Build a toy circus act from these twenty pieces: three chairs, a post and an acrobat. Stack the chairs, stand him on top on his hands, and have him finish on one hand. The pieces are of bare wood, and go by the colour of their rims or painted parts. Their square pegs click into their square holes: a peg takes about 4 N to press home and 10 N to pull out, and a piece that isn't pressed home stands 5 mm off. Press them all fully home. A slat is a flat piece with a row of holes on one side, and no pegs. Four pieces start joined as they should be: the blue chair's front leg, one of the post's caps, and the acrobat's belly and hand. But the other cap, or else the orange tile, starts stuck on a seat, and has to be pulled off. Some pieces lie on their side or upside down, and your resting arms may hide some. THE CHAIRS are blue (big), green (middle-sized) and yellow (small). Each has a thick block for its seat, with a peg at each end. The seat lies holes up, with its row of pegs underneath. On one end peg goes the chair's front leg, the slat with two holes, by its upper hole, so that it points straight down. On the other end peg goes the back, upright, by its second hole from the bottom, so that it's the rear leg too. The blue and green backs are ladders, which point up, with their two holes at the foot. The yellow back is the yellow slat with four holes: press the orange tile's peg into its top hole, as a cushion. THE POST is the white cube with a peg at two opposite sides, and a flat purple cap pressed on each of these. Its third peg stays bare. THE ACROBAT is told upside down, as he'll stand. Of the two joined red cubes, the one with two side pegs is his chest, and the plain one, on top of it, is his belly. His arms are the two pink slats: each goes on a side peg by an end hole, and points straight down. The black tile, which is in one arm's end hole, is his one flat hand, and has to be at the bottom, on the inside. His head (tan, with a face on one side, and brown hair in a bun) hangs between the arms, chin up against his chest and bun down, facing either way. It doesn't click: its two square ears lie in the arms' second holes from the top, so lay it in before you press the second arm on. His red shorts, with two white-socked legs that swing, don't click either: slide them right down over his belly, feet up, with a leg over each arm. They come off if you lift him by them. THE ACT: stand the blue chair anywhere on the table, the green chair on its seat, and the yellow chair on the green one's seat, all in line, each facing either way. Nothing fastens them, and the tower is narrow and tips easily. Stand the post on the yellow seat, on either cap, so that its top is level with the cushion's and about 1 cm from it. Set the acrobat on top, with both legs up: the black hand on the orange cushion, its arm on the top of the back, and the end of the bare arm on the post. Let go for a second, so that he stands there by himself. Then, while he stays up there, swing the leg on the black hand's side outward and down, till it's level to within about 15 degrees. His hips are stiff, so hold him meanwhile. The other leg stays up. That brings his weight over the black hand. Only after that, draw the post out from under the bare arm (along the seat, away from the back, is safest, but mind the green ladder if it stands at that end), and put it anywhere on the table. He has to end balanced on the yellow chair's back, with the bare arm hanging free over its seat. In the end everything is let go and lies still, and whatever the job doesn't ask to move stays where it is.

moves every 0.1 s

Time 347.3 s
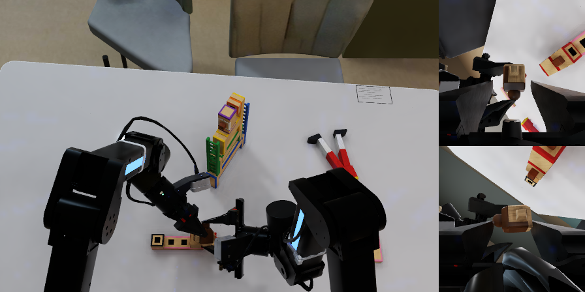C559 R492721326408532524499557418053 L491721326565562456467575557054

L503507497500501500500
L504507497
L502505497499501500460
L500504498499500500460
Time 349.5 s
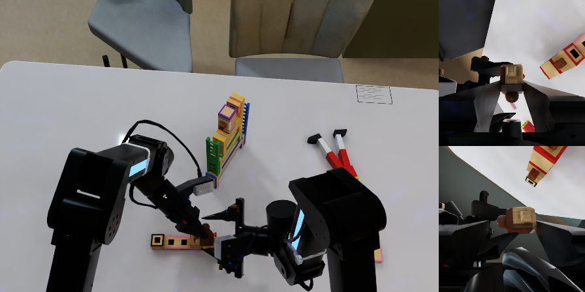C559 R492721326408531524498557418067 L493722325564562455468575558031

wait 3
R501500499
R503499499
R506498498
R509496498
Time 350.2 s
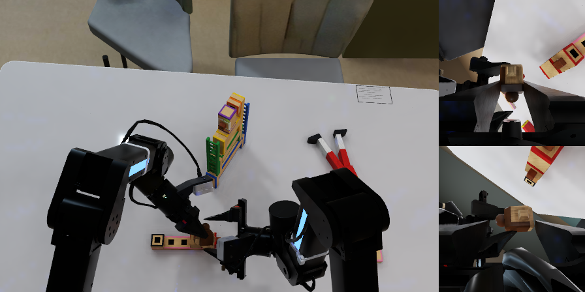C559 R494721325408532524498557418067 L492722325564562455468575558031

R511495497
R511495496
R511494496
R511494497
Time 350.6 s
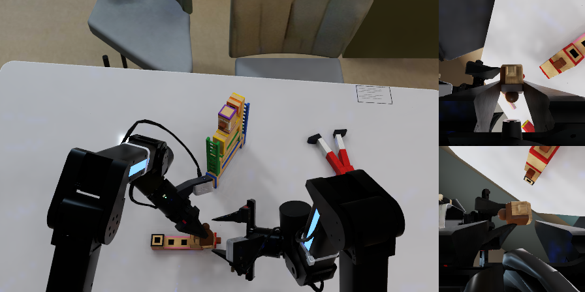C559 R498719324408532524498557418067 L492722325564562455468575558031

R510493497 L494498502499499500490
R510493497 L488496504498498501490
R509491498 L485495504493489506490
R508490499 L486495503488482511490
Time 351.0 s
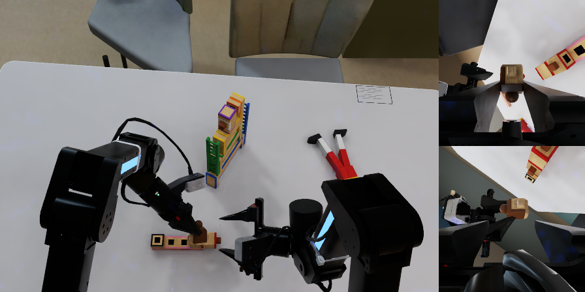C559 R502716324408531524498557418067 L488721326565562457460577550031

R508490499 L490495503484476514490
R508491498 L493496504483474515490
R508491498 L494498504483473514490
R508490498 L494499504483473514490
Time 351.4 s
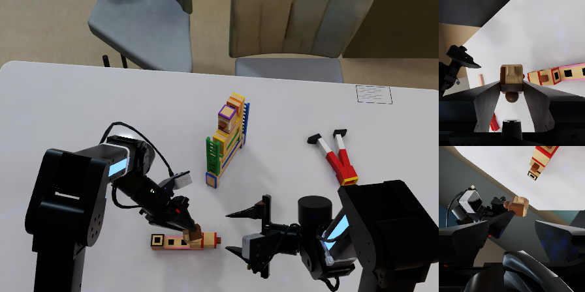C559 R505712324408531524499557418067 L485719326567565464436575517031

R507490498 L494500505482472513490
R507490498 L495502505482472512490
R508490499 L495503504482471511490
R508490499 L495503504482471511490
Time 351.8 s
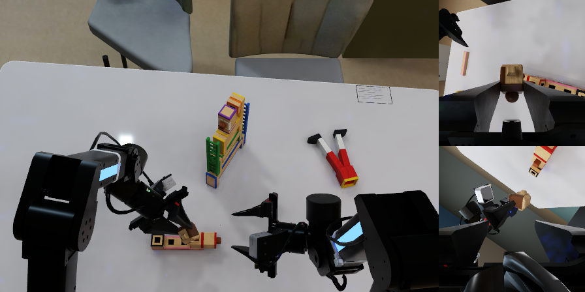C559 R508708323408532523499557418067 L483720327569567472427564475031

R508490499 L495504506482471510490
R507490498 L495506506482471509490
R506492498 L495507505482471508490
R505493498 L495507506482471508490
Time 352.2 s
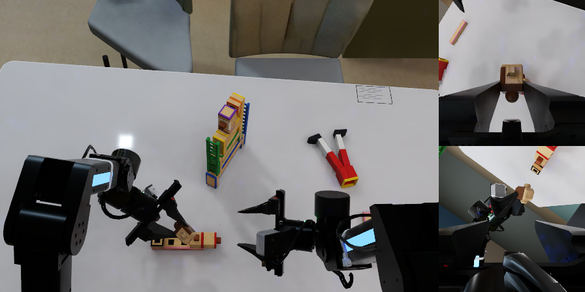C559 R511705323408532523499557418067 L481722327570568479435549441031

R504495499 L495508507482471507490
R502496499 L495509506482470506490
R501498500 L494512505482470505490
L494514506482470504490
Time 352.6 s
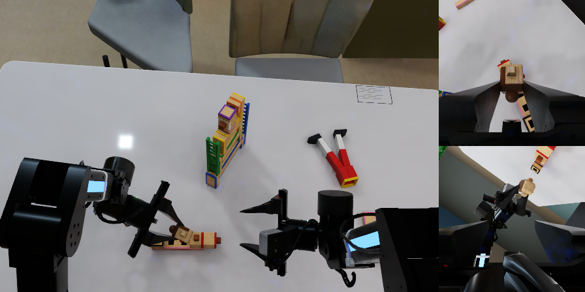C559 R512704323408532523499557418067 L479726328572569489464524410031

L494518507482470503490
L495522507481470503490
L496529505485477502490
L497533504489483501490
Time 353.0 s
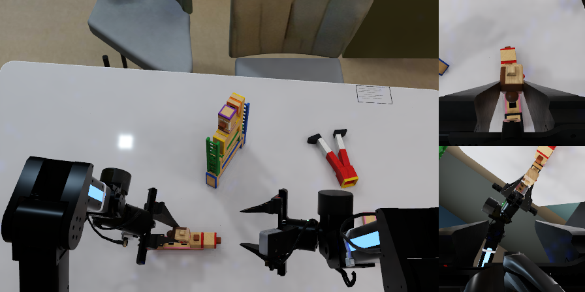C559 R512704323408532523499557418067 L477735329572569497494503400031

L498528503494490501490
L499520503498495501490
L499510503
L499505501
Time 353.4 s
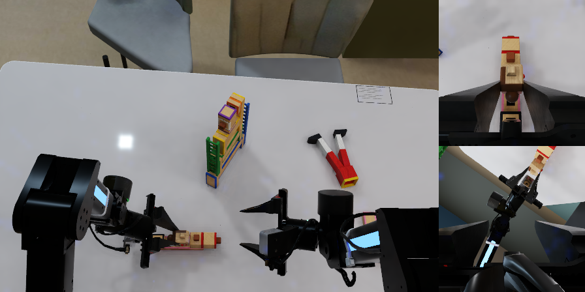C559 R512703323408532523499557418067 L477741329572569499499500400031

L499503501
L499503500
L499503500
L499503500
L499502499
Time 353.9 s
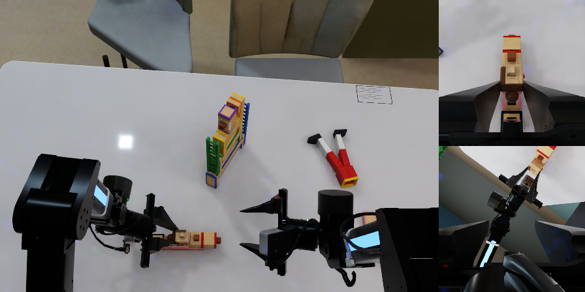C559 R512703323408532523499557418067 L477741330572569500500500400031

hold
hold
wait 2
L501504500501500500490
L501508501502499500490
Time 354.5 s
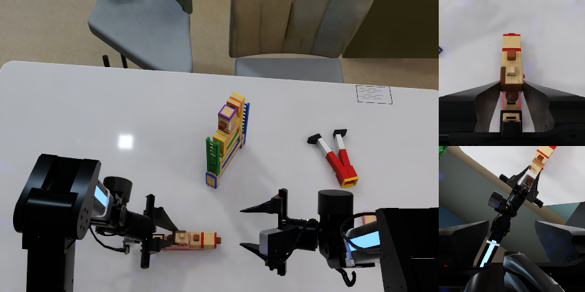C559 R512703323408532523499557418067 L477742329572570501500500400031

L501507500
L501505501
L501504501
L501505500
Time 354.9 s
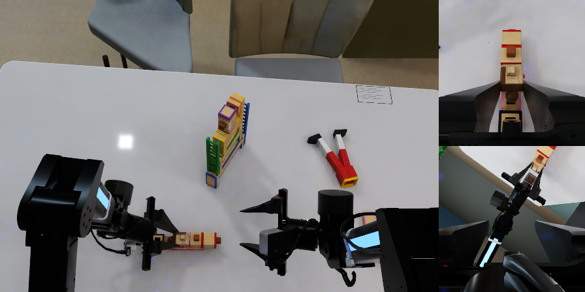C559 R512703323408532523499557418067 L477745329572570502501501400031

L501504501
L501504500
L500503500
L500503500
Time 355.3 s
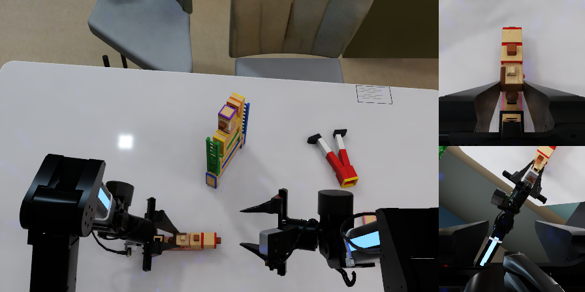C559 R512703323408532523499557418067 L477746329572570502501501400031

L500503500
hold
hold
L500500500
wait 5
L500500500500500501518
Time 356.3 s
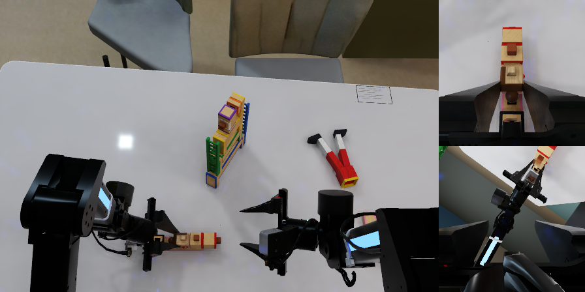C559 R512703323408532523499557418067 L477746329572569502501501400031

L500500500500500501518
L500499500500500500514
L500498501
L500498501
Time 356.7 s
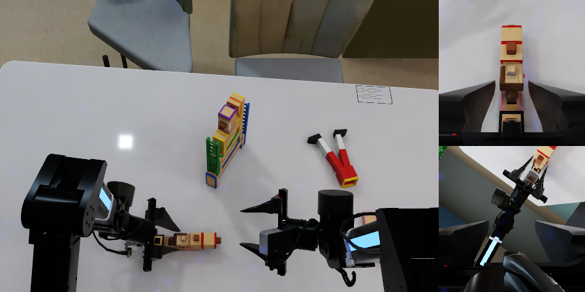C559 R512703323408532523499557418067 L477747329571570502501501400047

L500498500
L500498501
hold
hold
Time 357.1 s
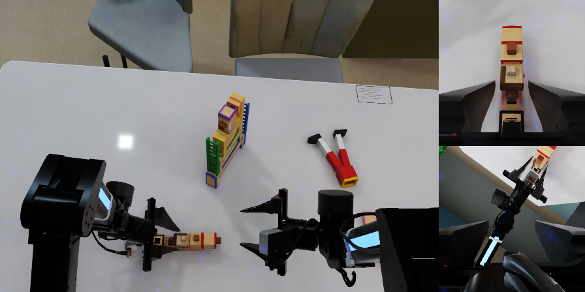C559 R512703323408532523499557418067 L477746329572570502501501400047

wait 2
R503502499499502500492 L496493500
R507503499498504500492 L492486500
R517507500495509499495 L487482499508508500500
R524510500492514498500 L485482498514516499500
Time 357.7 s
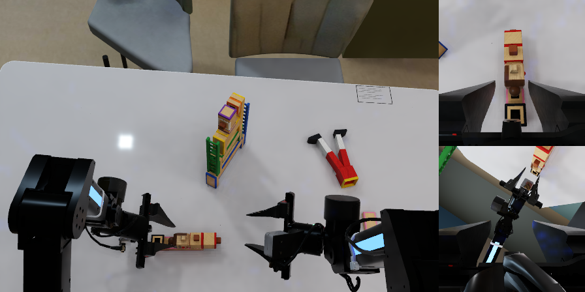C559 R516705322410533528493553415060 L473741330572569502496508400047

R529514499490516497500 L487488497519522499512
R530514500490517497500 L489492497522525498512
R531515500490517498500 L492495497524526498507
R531515500491517498500 L492496498525525497500
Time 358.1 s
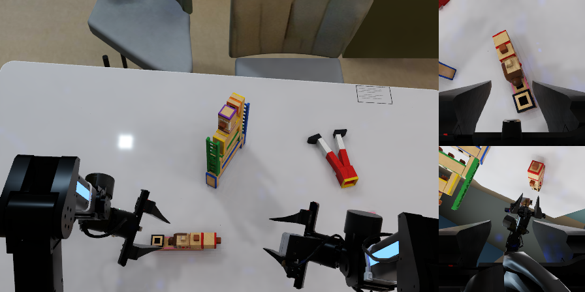C559 R528710322418540542476542413060 L469738330573568500468534411058

R531514499491518498500 L493497498525525497500
R530515499490518498500 L494498499525525497500
R530514499491518499500 L494499499525525496500
R531514499491518499500 L494500498525524496500
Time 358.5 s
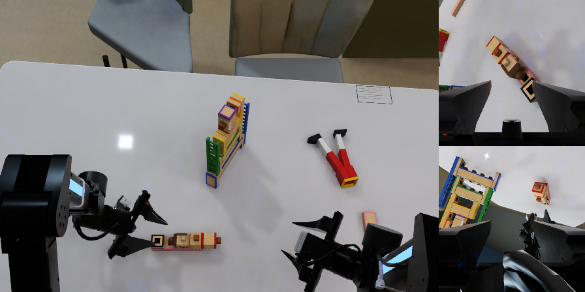C559 R539715322430546554457533416060 L466736330575566499447559440058

R531514499491518500500 L494501497525524496500
R531515499491518500500 L495501498525524496500
R531515499492518500500 L495501498526523495500
R531514498492518500500 L495500498526523495500
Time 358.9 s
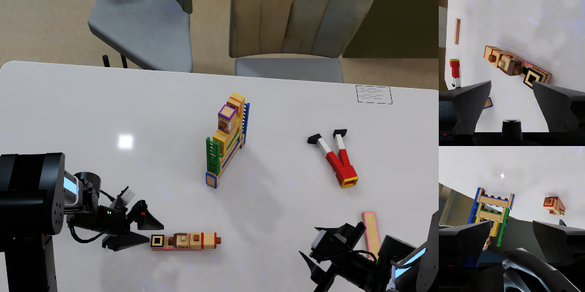C559 R551720321443552563438523425060 L464736330577564498437575478058

R531514498492518501500 L495500498526523495500
R531514498493519501500 L495500498527522495500
R531514498493519501500 L495500498527522494500
R531513498493519501500 L495500499527522494500
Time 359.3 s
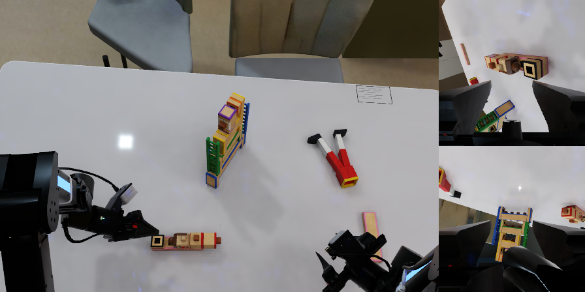C559 R562725321457557570422515440060 L461736330579561497440577521058

R531513498493519501500 L495499498527521494500
R531514497494519501500 L495499498528521494500
R532514497494519501500 L496499498528521494500
R532513498494519502500 L496499498528520494500
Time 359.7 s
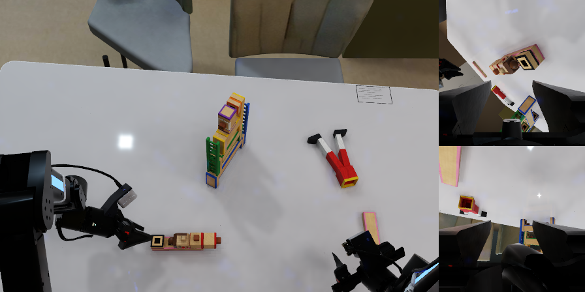C559 R573730320473562573409508459060 L459735330581559498454565561058

R531512498495519502500 L496499498528520494500
R531513496495520502500 L496499499528519493500
R532513497495520502500 L497500498529519493500
R532514497495520502500 L497500498529518494500
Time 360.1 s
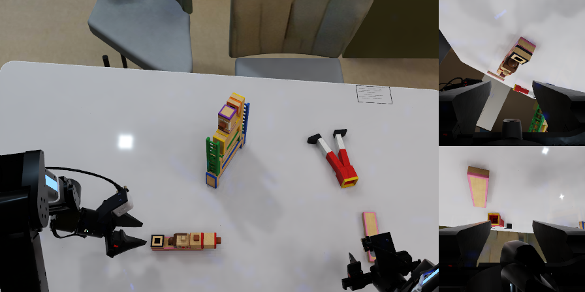C559 R584735319488567574402502481060 L456735330583556499475539589058

R532516498496520502500 L497501498529518494500
R532517498496520502500 L498502499529517494500
R525518501497516500500 L501504497524515494500
R518518503498511500500 L503506498520512495500
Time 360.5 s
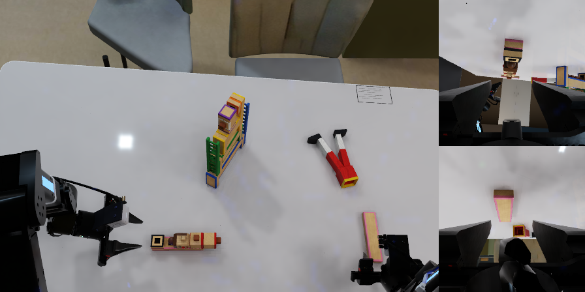C559 R594741319500570572400499501060 L455736330585553500494509599058

R510514503499506499500 L506509498511507496500
R506509503500503499500 L508511498504502498500
R503504502 L507507498
R502501501 L504503498
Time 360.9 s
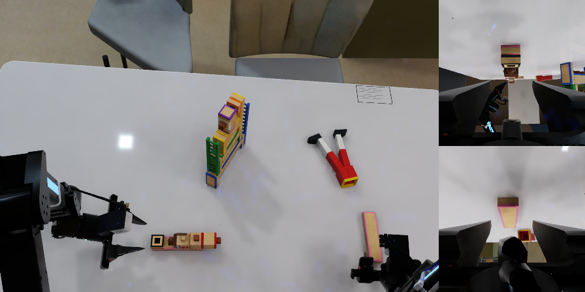C559 R596746321503570571400498506060 L457739330585552501500498600058

L502501498
L503501498
R502501499 L503501497
R502501499 L502500498
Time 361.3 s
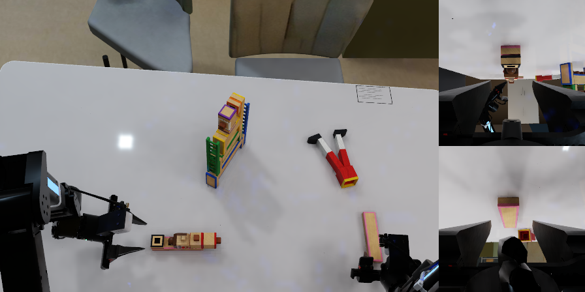C559 R596746321503570571400499506060 L457740330586552501500499600058

L502500498
L501500498
hold
hold
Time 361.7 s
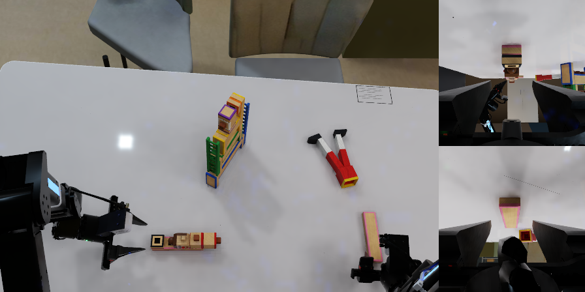C559 R596746321504570571400499506060 L457740330586551501499500600059

hold
hold
R501509504 L506509500
R502517507499499500500 L510517500
R502513505 L508514501
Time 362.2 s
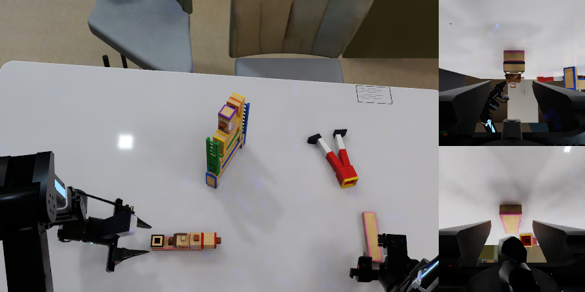C559 R596750322504571570400499506060 L460743329586551500500501600059

R501508504 L506512502
R501508504 L506512503
R502507503 L507512502
R501503502 L506509502
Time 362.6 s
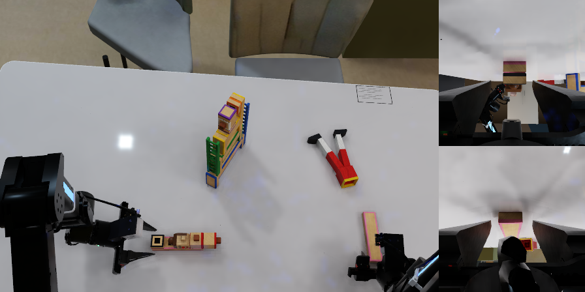C559 R596753323503571570400499506060 L462747329586551500500501600059

L505508503
L504507502
L503507502
L503506502
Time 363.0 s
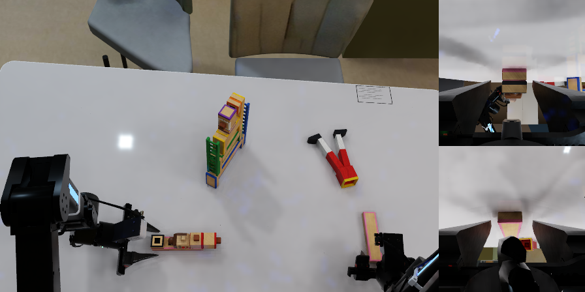C559 R596753323503571570400499505060 L464750329586551500499501600059

L504507502502501499500
L503505503
R501500500500499500460 L501502502501500500460
R501500500501499500460 L500500502502500500460
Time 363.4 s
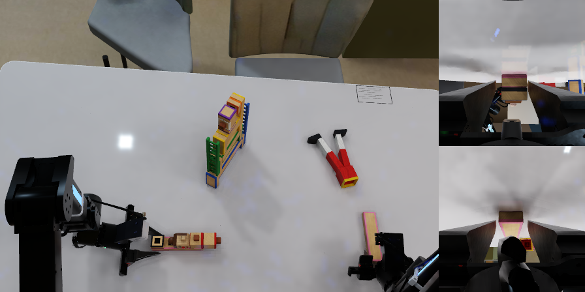C559 R597753324504571571400499506038 L465752329586550500500501600038

R499501499500499500460 L500500502502500500460
R499500500500499500470 L500500502501500500469
R499500500500499500470 L500500502501500500469
R499500500500500500470 L500500502501500500469
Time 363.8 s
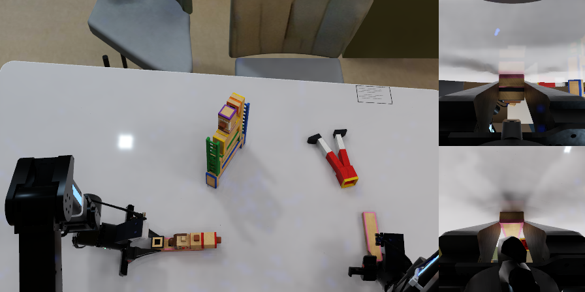C559 R597753323504571571400500505031 L465752329587550500500501600031

L500500502
hold
hold
hold
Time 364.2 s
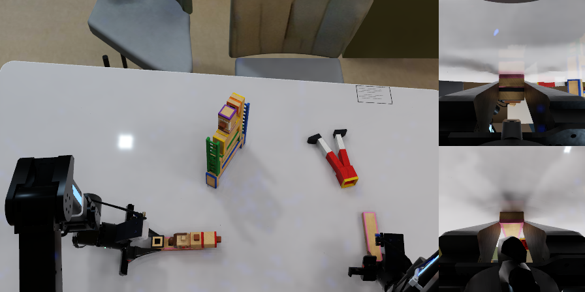C559 R597753323504571571400500505031 L465752330587550500500500600031

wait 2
R502492500
R503485500
R494472503500491502490
R483465505500482504490
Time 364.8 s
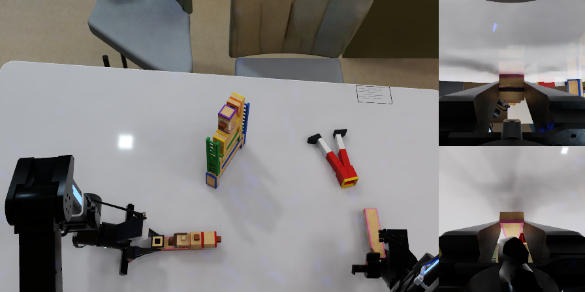C559 R597747324502571571400500503031 L465752330587550500500500600031

R463470506500473506490
R447480505499469508490
R438486505499468508490
R438486506500469508490
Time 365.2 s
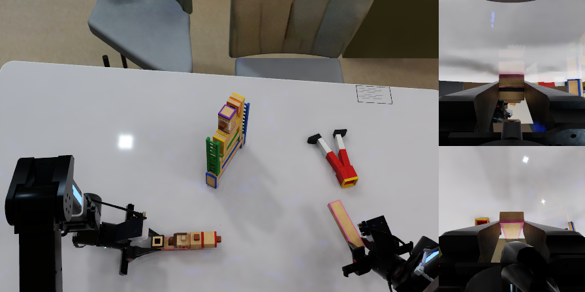C559 R578737326468570564408491463031 L465752330587550500500500600031

R438487506501470508490
R438487506501471508490
R437488505501472508490
R436488506501472508490
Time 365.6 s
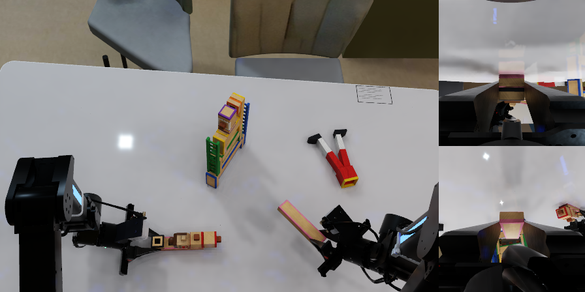C559 R554733328441566546429485431031 L465752330587550500500500600031

R435488506501473508490
R434488505500473509490
R434489505499475509490
R434490504499476509490
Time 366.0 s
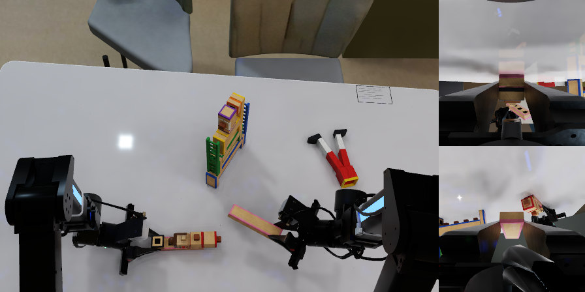C559 R528730330423560522459480411031 L465752330587550500500500600031

R434492503499476509490
R435493503498477508490
R435496503498478508490
R435498503498480508490
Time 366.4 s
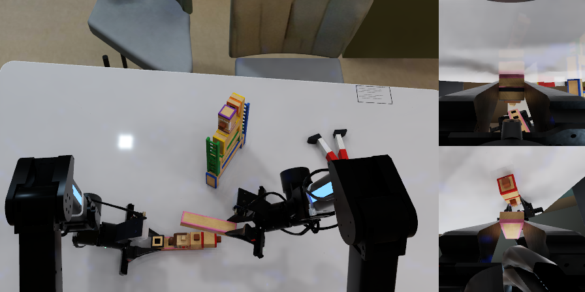C559 R502729332416554496490477403031 L465752330587550500500500600031

R447505501497485506490
R459510500497490505490
R479512499497496503490
R492511499498499502490
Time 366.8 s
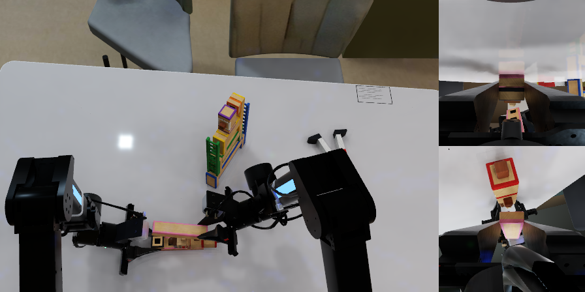C559 R489733331415551485503476403031 L465752330587550500500500600031

R497505502
R498500502
R499497501
R499497500
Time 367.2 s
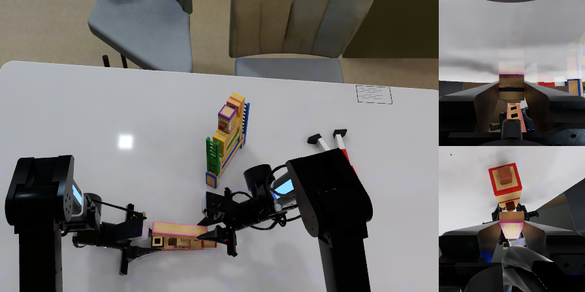C559 R489735331415551485502476403031 L465752330587550500500500600031

R499497500
R499497501
R499497500
R500499499
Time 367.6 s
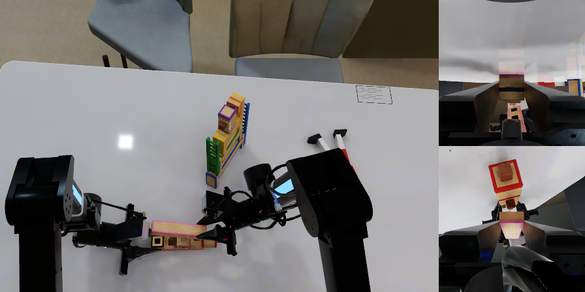C559 R488734331414549485503476403031 L465752330587550500500500600031

hold
hold
hold
R500503501501500500490
R500507502503499500490
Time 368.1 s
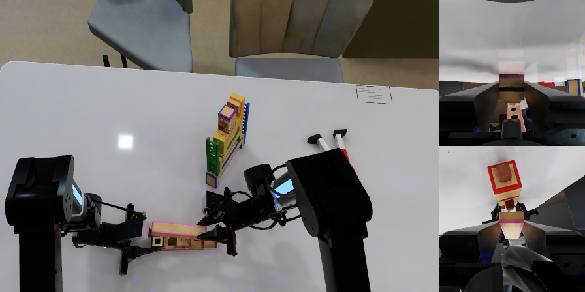C559 R488735331414549485503475403031 L465752330587550500500500600031

R501511502
R502513501502500499490
R499511497
R496508495501500498490
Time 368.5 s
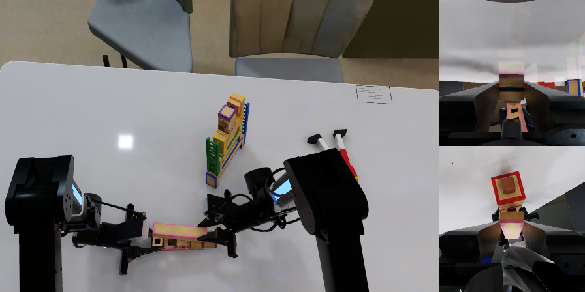C559 R488738331414548486503477403031 L465752330587550500500500600031

R496508494
R496508493499500497490
R498509494504500491490
R500509495509500486490
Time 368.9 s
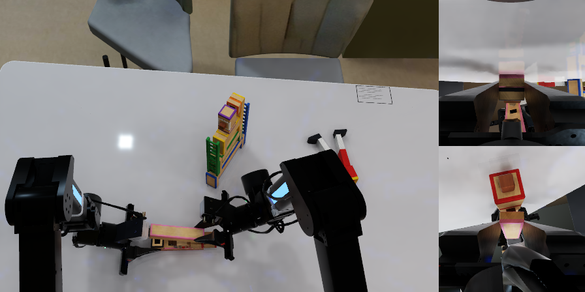C559 R487738330415551488503481402031 L465752330587550500500500600031

R500509496512500483490
R500509496512500483490
R501509497511500484490
R501509498511500484490
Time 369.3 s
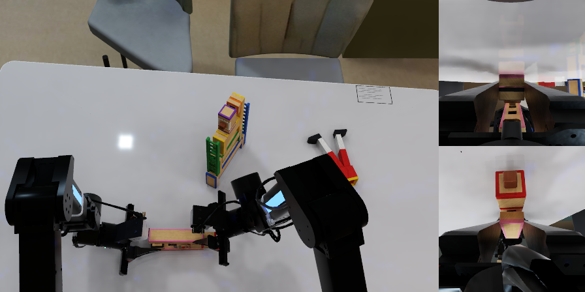C559 R486739330425566497501497400031 L465752330587550500500500600031

R502508499507500489490
R503507501503501494490
R506513497500501495490
R508519494499501494490
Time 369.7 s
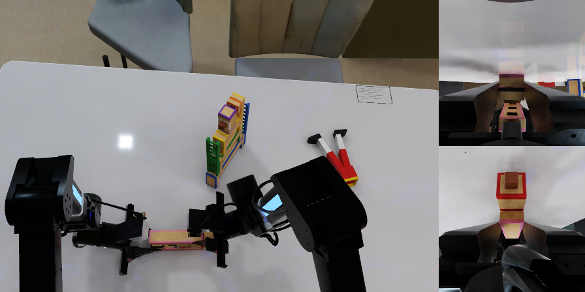C559 R486740330427569500501501400031 L465752330587550500500500600031

R508517495499501494490
R507513497499499497490
R507513497500498499490
R507513496503498494490
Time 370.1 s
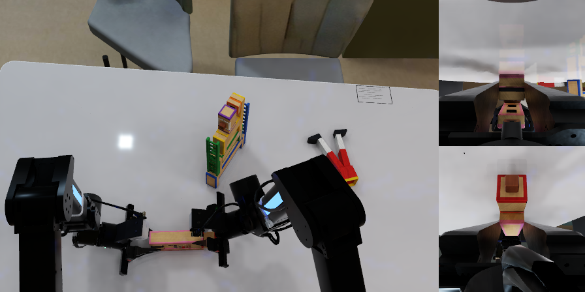C559 R486740330424565498503500400031 L465752330587550500499501600031

R507513495506498489490
R507514496502503485490
R508514497497508484490
R508514498494508490490
